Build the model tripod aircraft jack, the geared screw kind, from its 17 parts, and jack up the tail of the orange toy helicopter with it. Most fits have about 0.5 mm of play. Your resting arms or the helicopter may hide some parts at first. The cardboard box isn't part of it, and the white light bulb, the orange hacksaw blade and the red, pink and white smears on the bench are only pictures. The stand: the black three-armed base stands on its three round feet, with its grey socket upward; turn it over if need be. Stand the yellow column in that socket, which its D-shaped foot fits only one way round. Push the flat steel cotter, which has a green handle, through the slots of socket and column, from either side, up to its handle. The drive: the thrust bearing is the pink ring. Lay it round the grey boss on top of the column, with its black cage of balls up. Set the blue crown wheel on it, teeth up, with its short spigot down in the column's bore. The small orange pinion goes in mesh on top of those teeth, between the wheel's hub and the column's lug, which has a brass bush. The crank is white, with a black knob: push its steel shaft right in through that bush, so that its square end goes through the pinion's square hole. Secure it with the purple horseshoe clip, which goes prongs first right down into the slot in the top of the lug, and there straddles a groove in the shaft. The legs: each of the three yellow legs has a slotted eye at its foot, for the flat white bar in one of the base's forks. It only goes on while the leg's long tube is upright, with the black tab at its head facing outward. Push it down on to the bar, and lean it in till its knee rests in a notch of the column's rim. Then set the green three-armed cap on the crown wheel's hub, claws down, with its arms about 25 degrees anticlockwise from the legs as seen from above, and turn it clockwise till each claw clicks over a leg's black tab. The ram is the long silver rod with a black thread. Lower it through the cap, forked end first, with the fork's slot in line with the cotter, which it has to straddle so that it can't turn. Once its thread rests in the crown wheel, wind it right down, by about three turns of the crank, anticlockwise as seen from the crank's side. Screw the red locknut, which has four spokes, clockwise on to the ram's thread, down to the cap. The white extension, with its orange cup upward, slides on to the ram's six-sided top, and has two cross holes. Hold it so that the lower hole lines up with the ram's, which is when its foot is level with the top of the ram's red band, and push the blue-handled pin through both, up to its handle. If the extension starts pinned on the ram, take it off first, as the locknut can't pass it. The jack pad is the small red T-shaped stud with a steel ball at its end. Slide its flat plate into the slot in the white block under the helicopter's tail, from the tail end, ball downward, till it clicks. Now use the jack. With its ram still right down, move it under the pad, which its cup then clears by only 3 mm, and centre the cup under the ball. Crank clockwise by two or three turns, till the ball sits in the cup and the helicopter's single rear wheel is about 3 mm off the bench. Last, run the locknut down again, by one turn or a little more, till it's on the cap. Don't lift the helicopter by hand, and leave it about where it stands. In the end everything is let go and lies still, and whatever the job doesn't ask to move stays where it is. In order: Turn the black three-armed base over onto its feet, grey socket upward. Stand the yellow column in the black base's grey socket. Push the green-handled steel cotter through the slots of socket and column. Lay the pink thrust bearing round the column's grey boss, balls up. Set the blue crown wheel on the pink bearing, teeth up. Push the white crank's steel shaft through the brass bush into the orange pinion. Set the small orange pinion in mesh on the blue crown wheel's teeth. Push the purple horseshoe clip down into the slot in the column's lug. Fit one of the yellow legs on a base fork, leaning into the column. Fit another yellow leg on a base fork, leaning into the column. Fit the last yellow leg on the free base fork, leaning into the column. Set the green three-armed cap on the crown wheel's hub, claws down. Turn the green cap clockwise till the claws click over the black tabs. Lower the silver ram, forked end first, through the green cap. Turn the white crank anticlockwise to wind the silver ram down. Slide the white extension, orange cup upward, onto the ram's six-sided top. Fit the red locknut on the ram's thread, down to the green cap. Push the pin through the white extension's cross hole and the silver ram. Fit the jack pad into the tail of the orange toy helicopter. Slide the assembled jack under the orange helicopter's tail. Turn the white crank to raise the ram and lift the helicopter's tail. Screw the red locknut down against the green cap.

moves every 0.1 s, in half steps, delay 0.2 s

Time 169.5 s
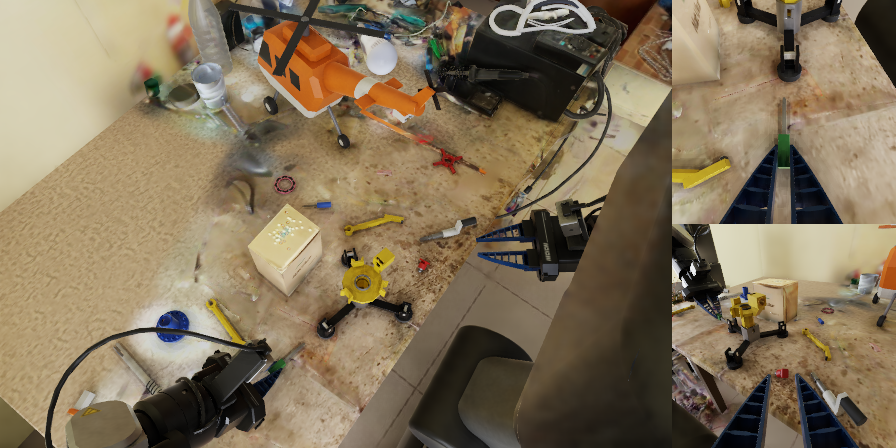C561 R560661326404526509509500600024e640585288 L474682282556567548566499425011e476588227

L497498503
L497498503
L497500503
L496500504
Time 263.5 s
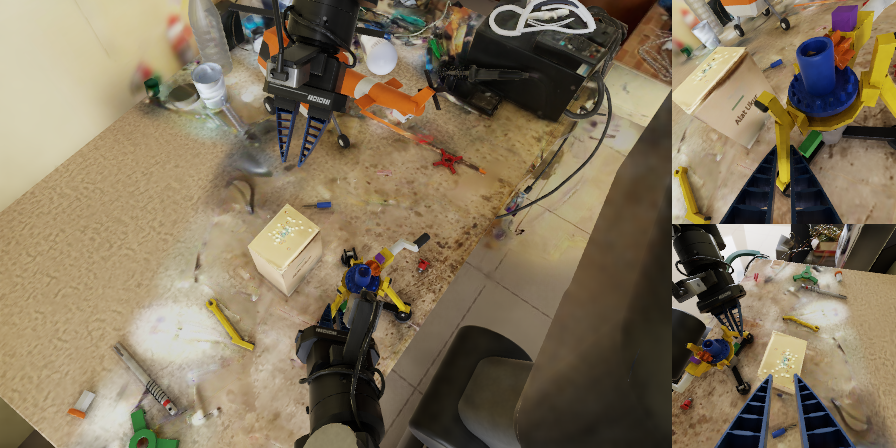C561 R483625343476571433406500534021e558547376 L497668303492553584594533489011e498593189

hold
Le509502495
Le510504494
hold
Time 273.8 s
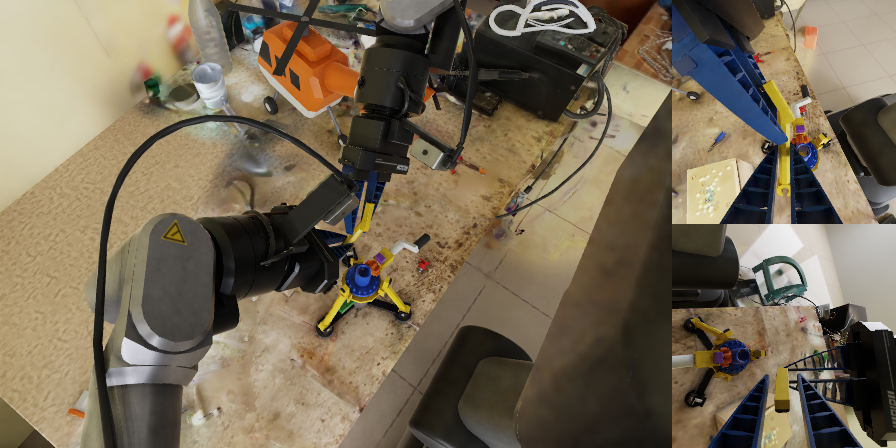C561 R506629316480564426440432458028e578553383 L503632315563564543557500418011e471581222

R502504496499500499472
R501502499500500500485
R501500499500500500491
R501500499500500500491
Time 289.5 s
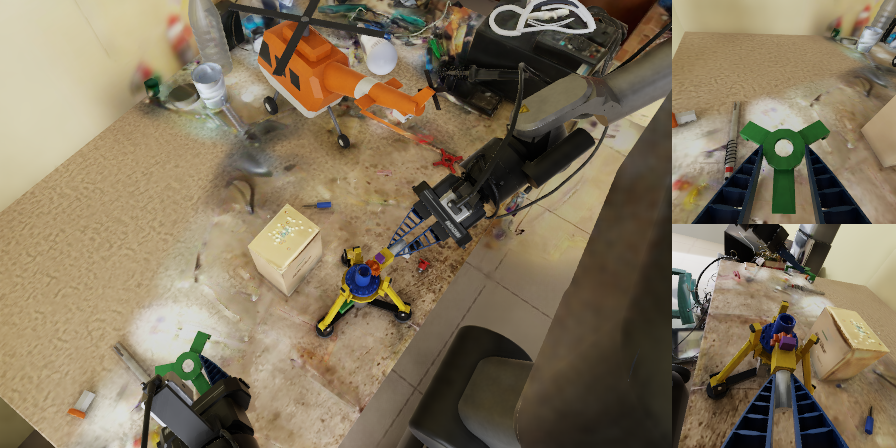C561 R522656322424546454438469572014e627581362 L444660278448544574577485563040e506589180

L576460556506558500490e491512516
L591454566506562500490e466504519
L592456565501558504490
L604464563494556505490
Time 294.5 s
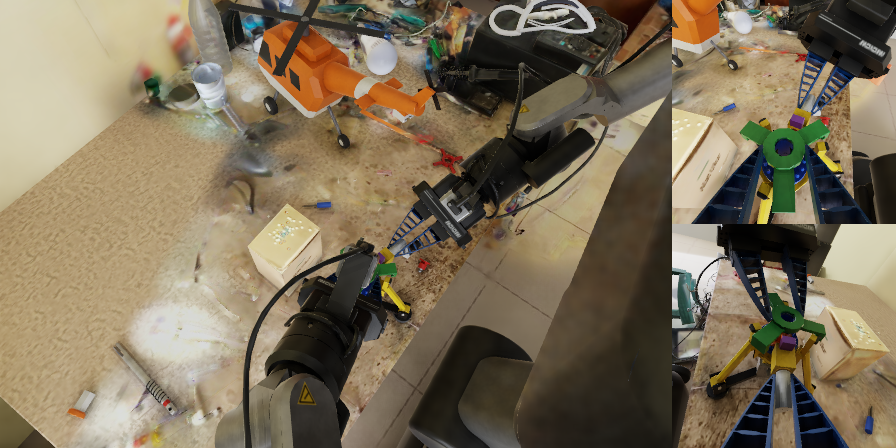C561 R522656322424546454438469572014e627581362 L510650311535552578591501458040e497596195

L499502501500514500490
L500502500500514500490
L501502499499514499490
L501502499497516500490
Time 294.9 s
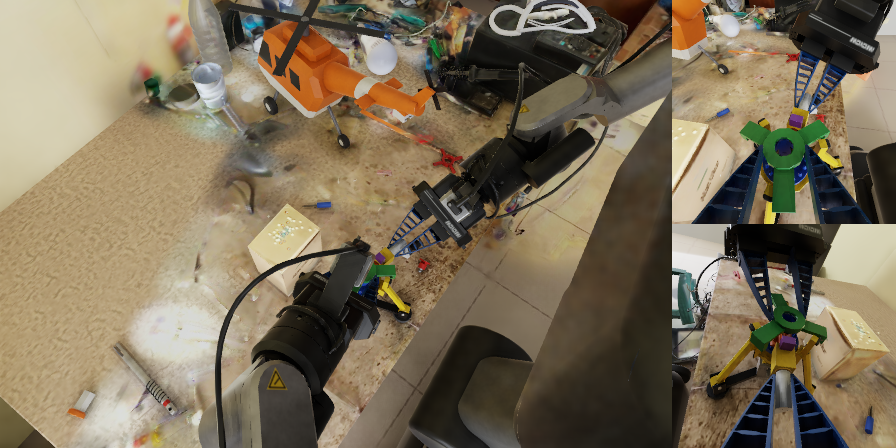C561 R522656322424546454438469572014e627581362 L509650311543551574587501450040e494596198

L503502497499516501490
L504504499500516500490
L503504497500516500490
L503502497499516501490
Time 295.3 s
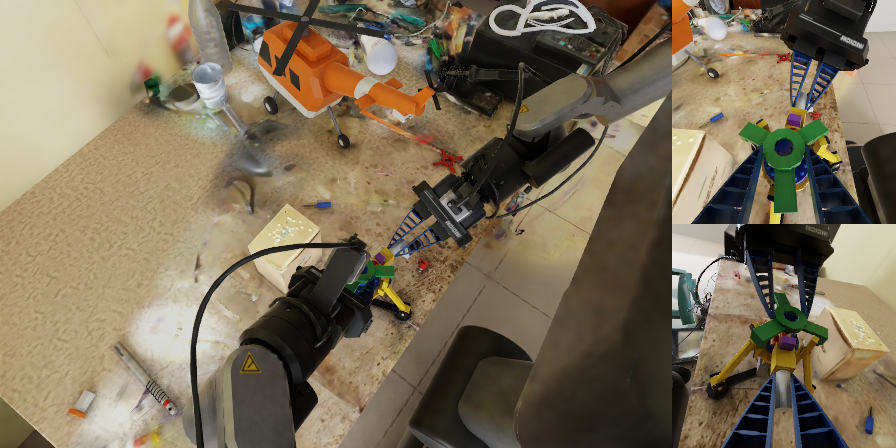C561 R522656322424546454438469572014e627581362 L509650311550551569581501441040e490596203

L504502499499516501490
L504502499500516500490
L504502499499516499490
L506502500499516499490
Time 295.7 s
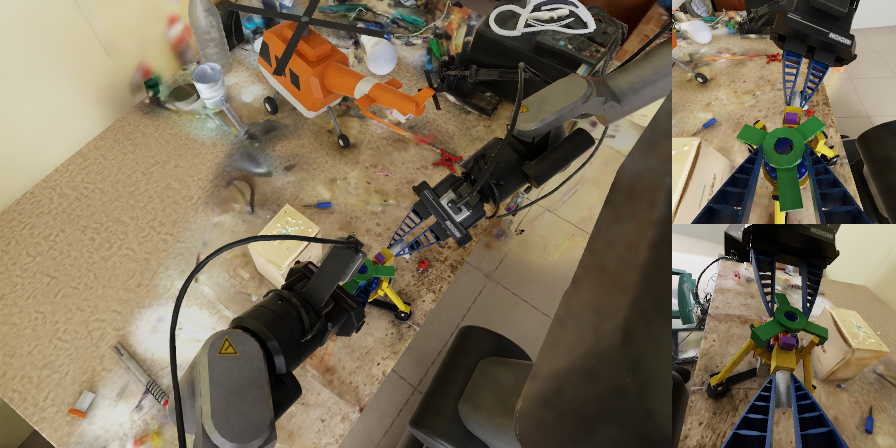C561 R522656322424546454438469572014e627581362 L508650311557552564574501433040e488595207

L507502502500516500490
L507502502500516500490
L507502502500516500490
L510500502500516500490
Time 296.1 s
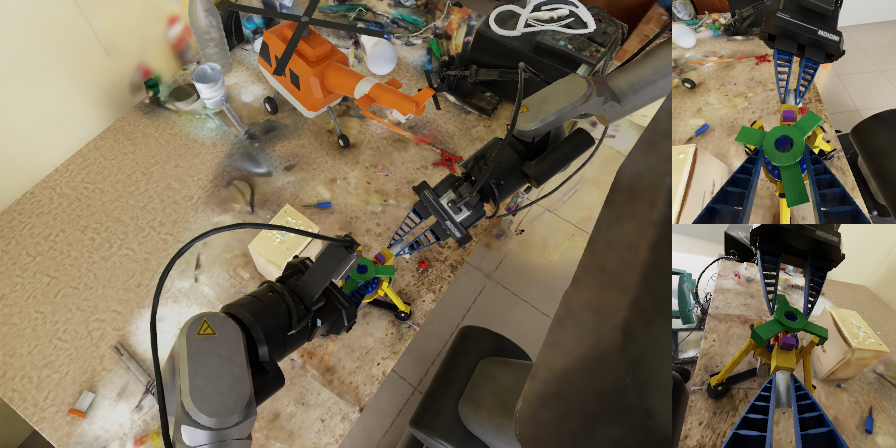C561 R522656322424546454438469572014e627581362 L508650311563552558567500426039e485595212

L510500502500510500490
L510500502
L510500502
L510502502
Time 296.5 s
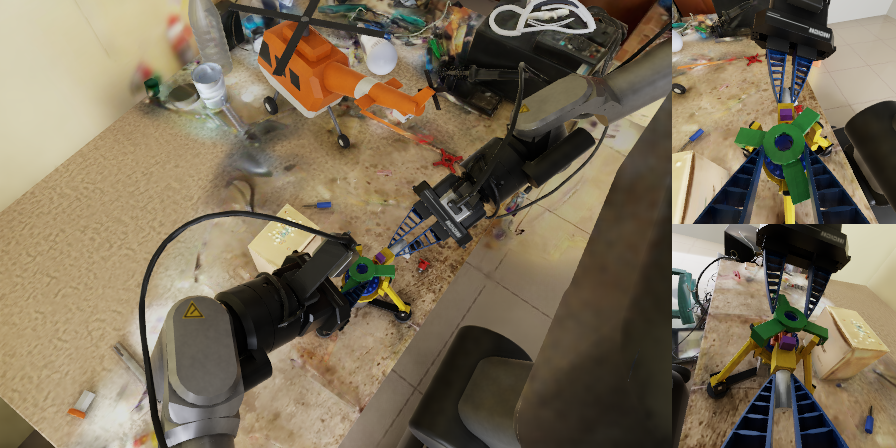C561 R522656322424546454438469572014e627581362 L508650311567552553562500421038e483594216

L510502502
L510500502
L510500502
L510502502
L510502502
L510500502
L510500502
L510502502
L510502502
L510500502500502500514
L510500502500502500510
L510502502501502499508
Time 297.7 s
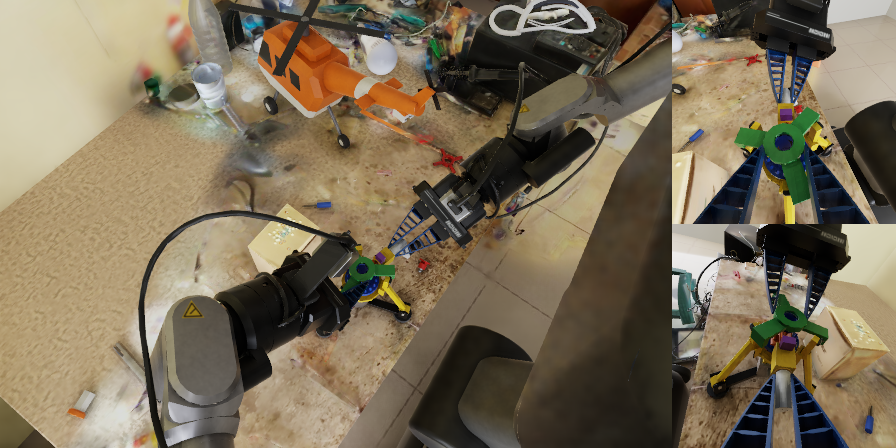C561 R522656322424546454438469572014e627581362 L508650311567552553562500421038e483595216

L504498502
L504496502
L504496502
L493490495
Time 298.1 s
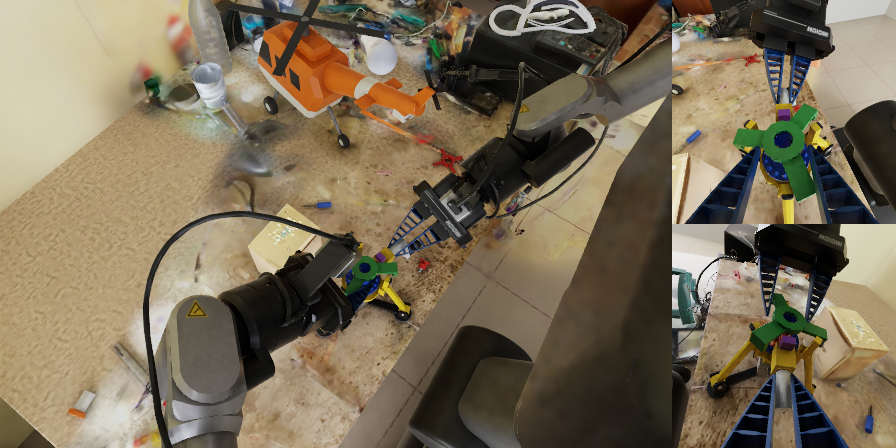C561 R522656322424546454438469572014e627581362 L509651311567552552561500421047e483595217

L485484489
L474478483500492500500
L467476478500486500500
L483482481499470496500
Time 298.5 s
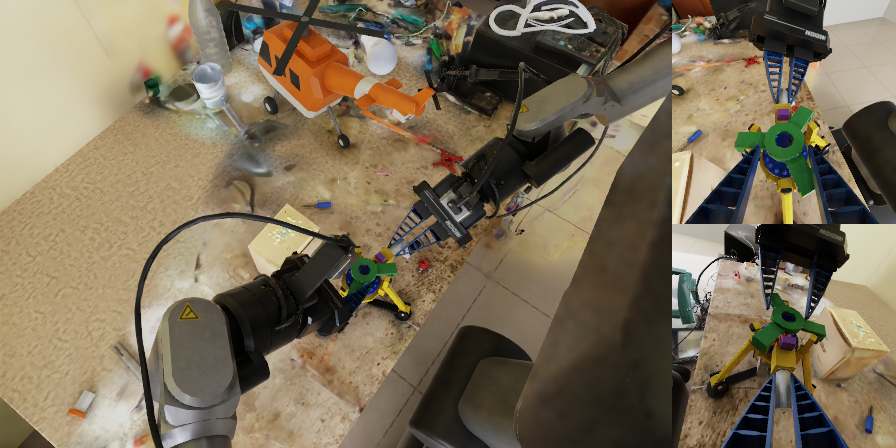C561 R522656322424546454438469572014e627581362 L507649310567551553562500421047e483594214

L499488487499456493500
L512496487500462494508
L510496491500472497508
L504496496500486497505
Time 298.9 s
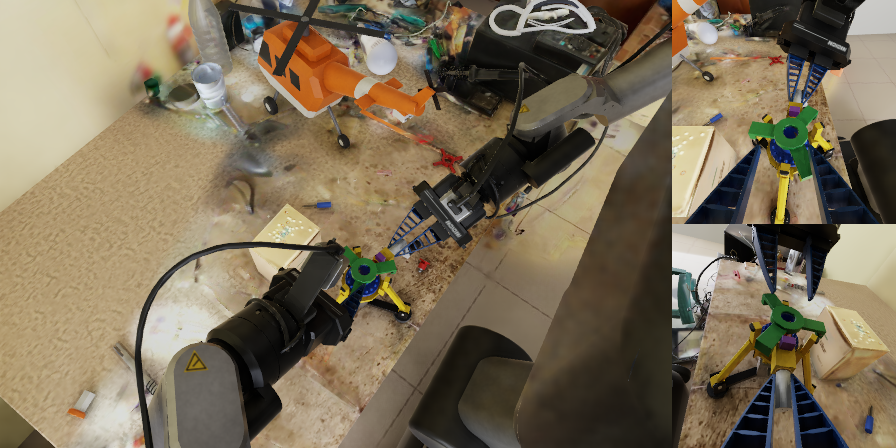C561 R522656322424546454438469572014e627581362 L504646307555550567578497438048e487593203

L502498496
hold
hold
hold
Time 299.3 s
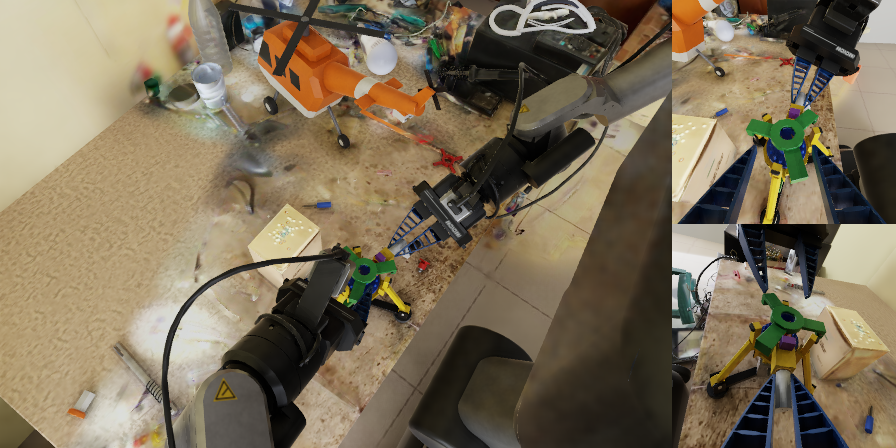C561 R522656322424546454438469572014e627581362 L505646306549549572584496445054e491593196

L511508509500478506500
L523518520499458511500
L539516516498468507500
L529510517500482503500
L513506518503492503500
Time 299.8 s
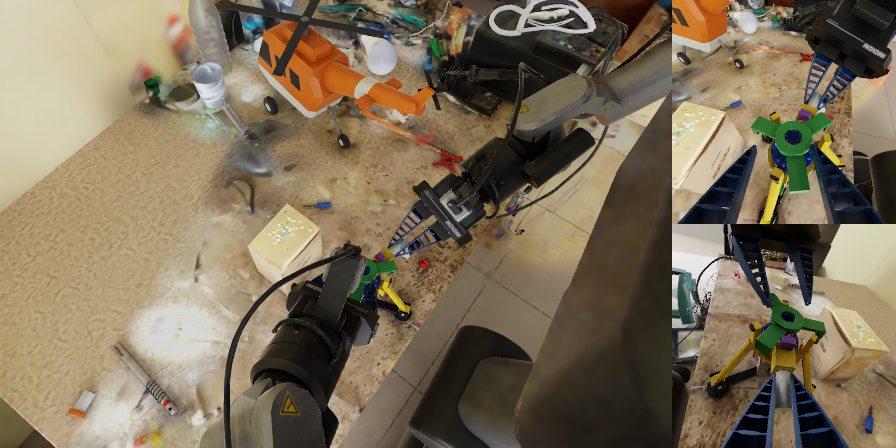C561 R522656322424546454438469572014e627581362 L507649309533552579592500462054e496594193

L512506513
L505504509500500500460
L501502504500500500460
L500498503500500500460
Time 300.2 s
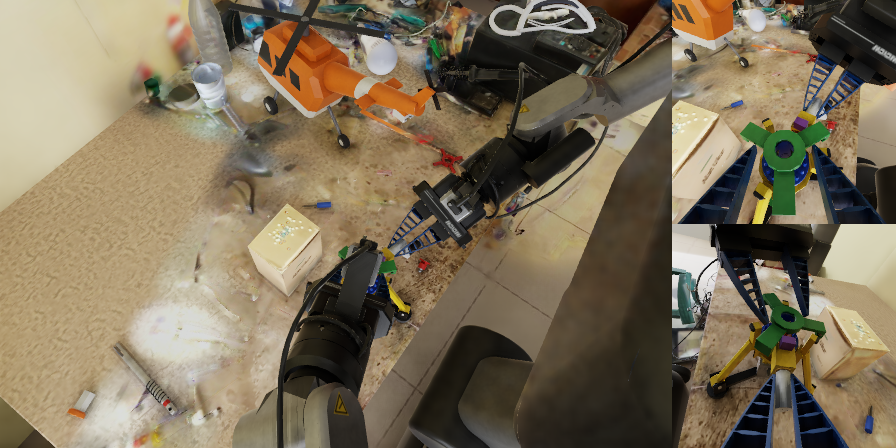C561 R522656322424546454438469572014e627581362 L510650312527552581595501467048e500596193

L500498503500500500462
L500498503500500500462
L500498503501502501462
hold
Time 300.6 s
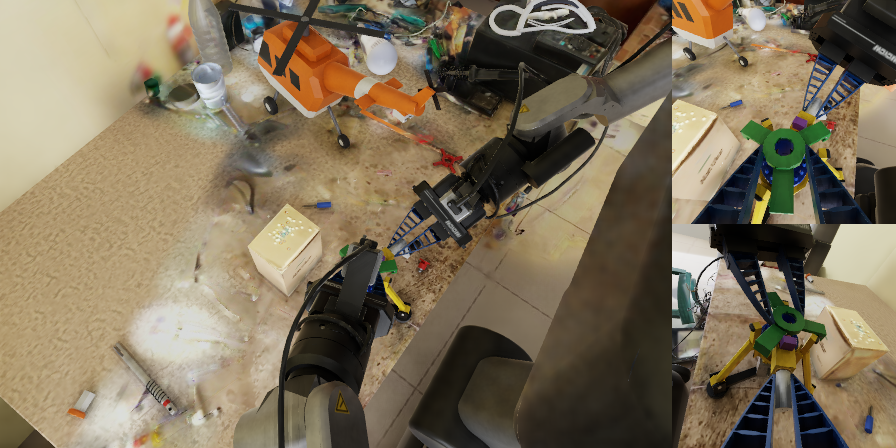C561 R522656322424546454438469572014e627581362 L510650312527552581595500468040e500597193

hold
hold
hold
hold
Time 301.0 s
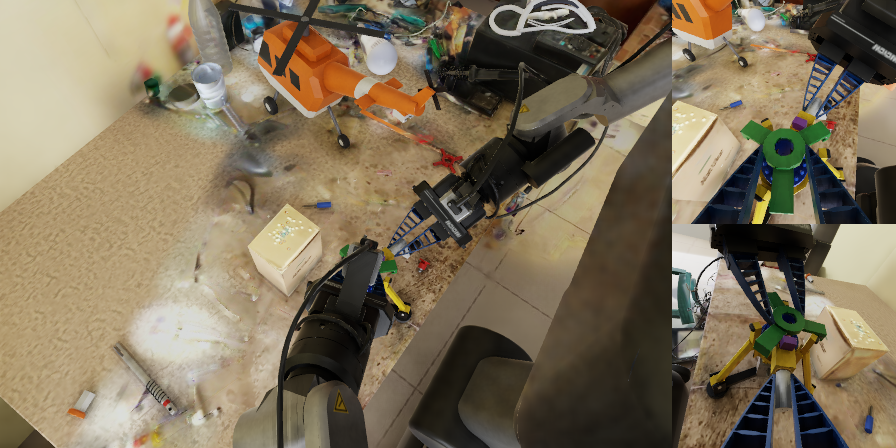C561 R522656322424546454438469572014e627581362 L510650312528552581594501467040e499596193

L499498501500506500490
L500498500500512500490
L500496500500514500490
L500498500499514499490
L499500499499514499490
L499500499500516500490
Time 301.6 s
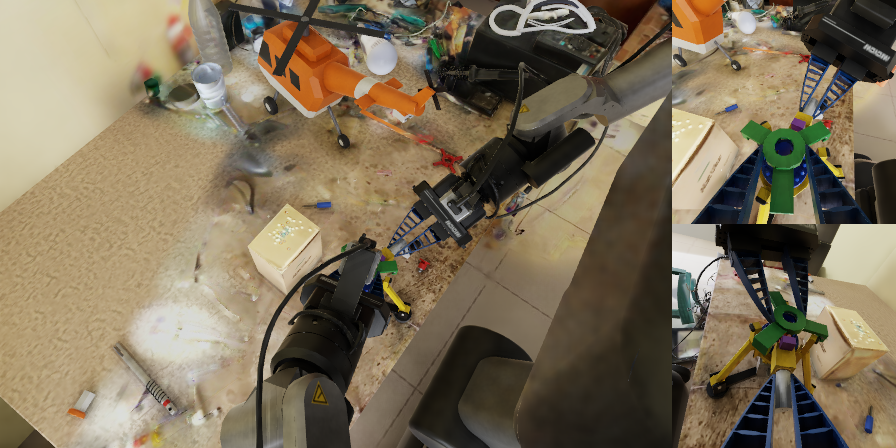C561 R522656322424546454438469572014e627581362 L510650312533552579592501461040e496596195

L499504499500516500490
L499506501500514500490
L500504500500514500490
L500504500499514501490
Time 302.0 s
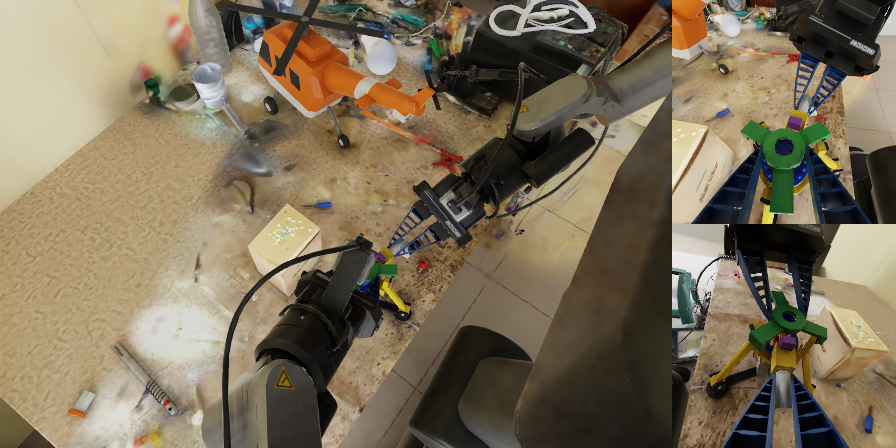C561 R522656322424546454438469572014e627581362 L510650312543552574586501450040e492595199

L499504501499514501490
L499504501499514501490
L499506501499514501490
L499506501499516501490
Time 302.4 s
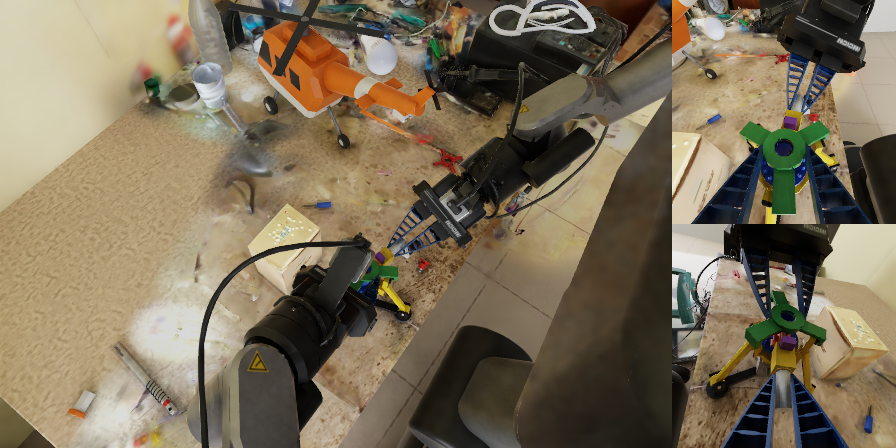C561 R522656322424546455438469572014e627581362 L510650312550552570581500442040e489595202

L499504499499516501490
L499504499500516500490
L501504499500516500490
L501504499499514501490
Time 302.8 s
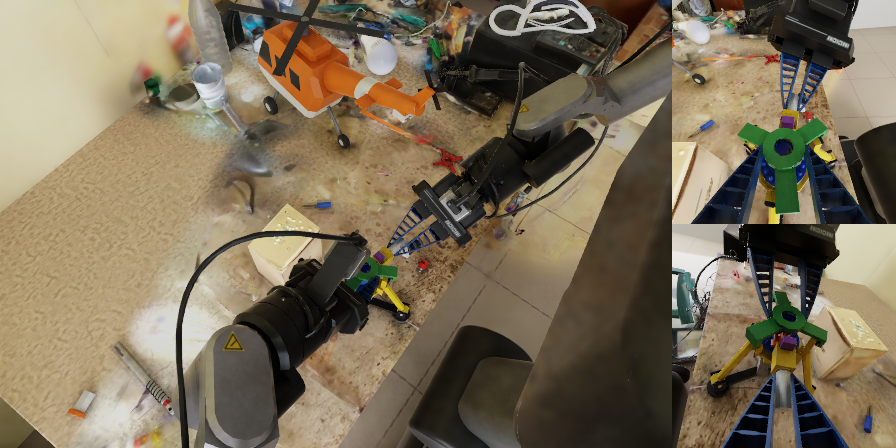C561 R522656322424546455438469572014e627581362 L510650312557552563574500433040e486594208

L503504500499516501490
L503504500500516500490
L503504500500516500490
L504504502500516500490
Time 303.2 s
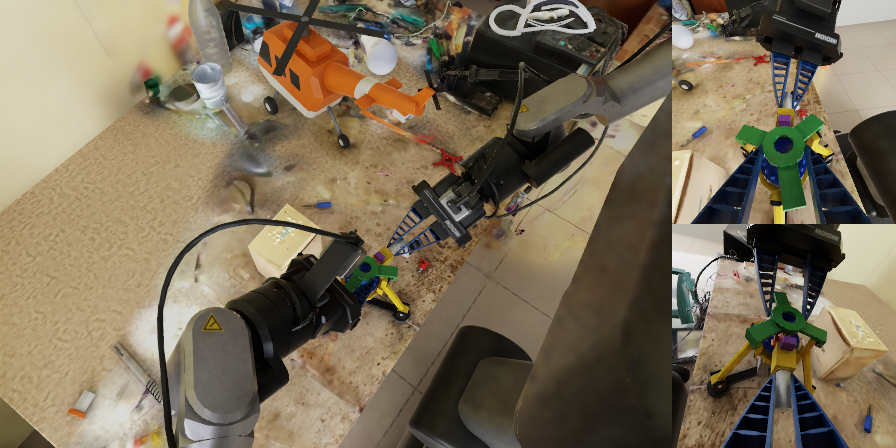C561 R522656322424546455438469572014e627581362 L509650312564552557567500425040e484594213

L504502502499510501490
L505502503
L507504502
L507504502
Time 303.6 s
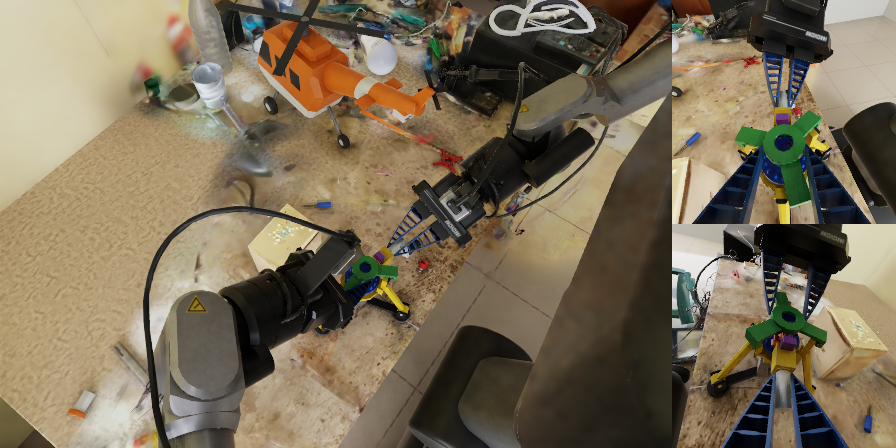C561 R522656322424546455438469572014e627581362 L509650311568552552561500420039e482594217

L507504502
L507504502
L507504502
L507504502
L507504502
L507504502
L507504502
L507504502
L507504502
L507504502500500500514
L507504502500500500510
L507504502500500500508
L504500499
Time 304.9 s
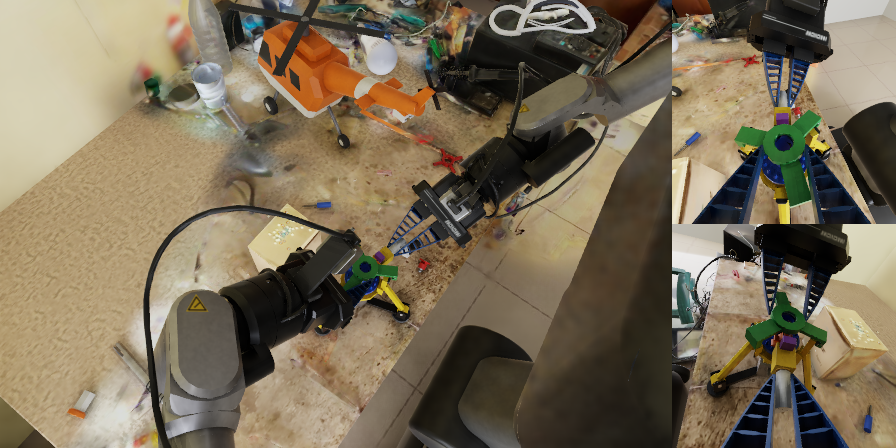C561 R522656322424546455438469572014e627581362 L509650312568552552561500421043e482594217

hold
hold
L489492491
L478484485
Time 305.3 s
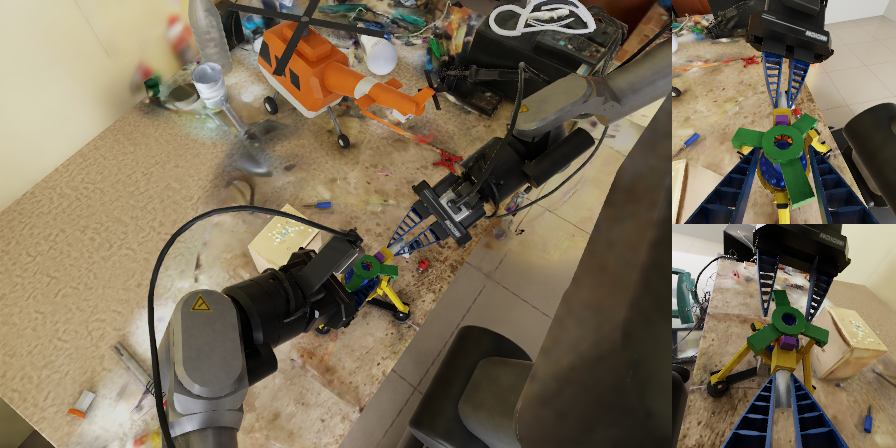C561 R522656322424546455438469572014e627581362 L510650312568552552561500421047e482594217

L471474480499482501500
L477470477497466503500
L491482478497464505507
L505492488498466504507
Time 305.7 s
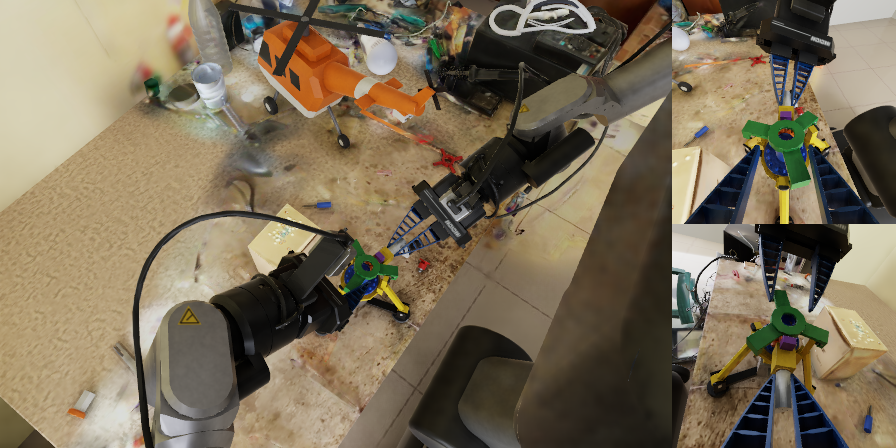C561 R522656322424546455438469572014e627581362 L506647309563553557567499426047e482592212

L507496493499482501505
L505500493
hold
hold
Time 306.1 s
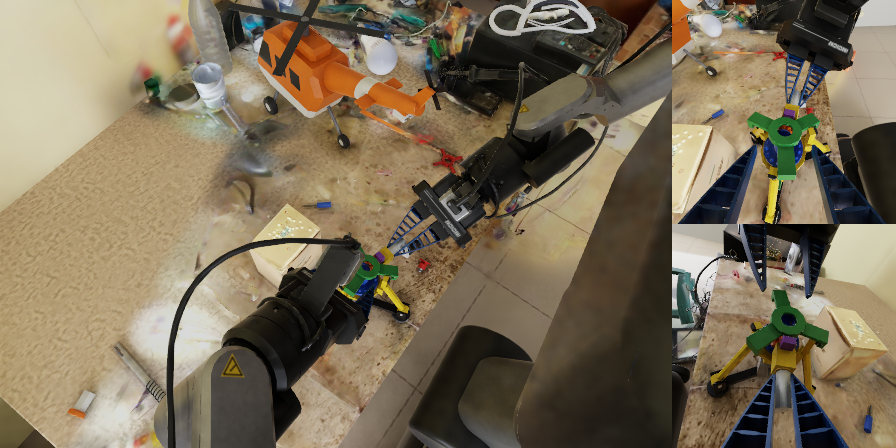C561 R522656322424546455438469572014e627581362 L506645307551555566580499440054e485590200

L508508512499496514500
L520518525495494528500
L528516526496498522500
L523512523499500514500
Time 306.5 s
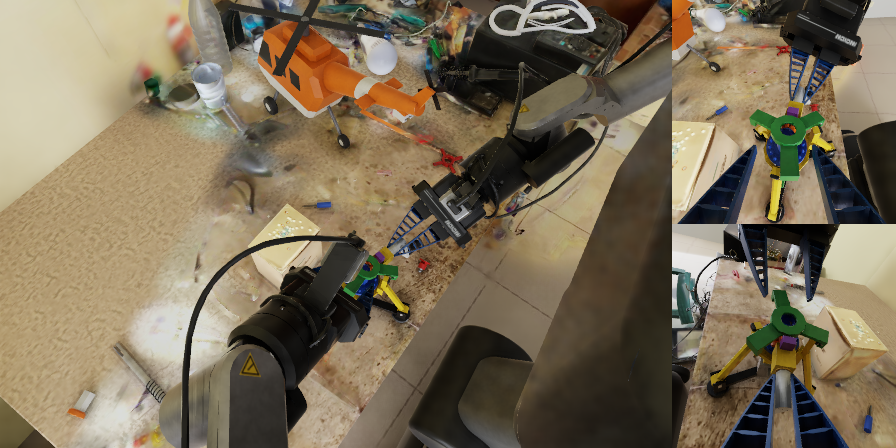C561 R522656322424546455438469572014e627581362 L507647309545560567581503442054e485590200

L513510518500500506500
L512508516
L502506509500500500460
L500502503500500500460
